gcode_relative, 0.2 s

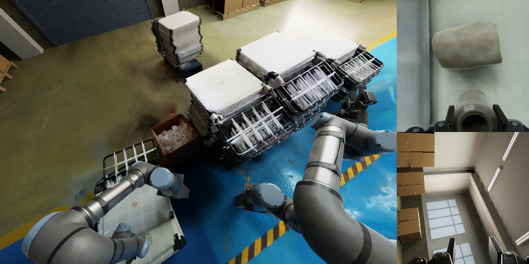R 452 -609 1111, 93 -18 32, -33 0 94, 43. L -421 495 418, -4 -4 -100, -83 -56 5, 47. Camera -116 -2 1587, 49 14 -86, 15 -99 -8

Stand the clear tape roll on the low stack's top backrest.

T1 G91 G1 X0.0 Y0.0 Z0.0 A0.0 B0.0 C0.0 S42.3
T2 G91 G1 X0.2 Y0.0 Z-0.9 A0.0 B0.0 C0.0 S6.7
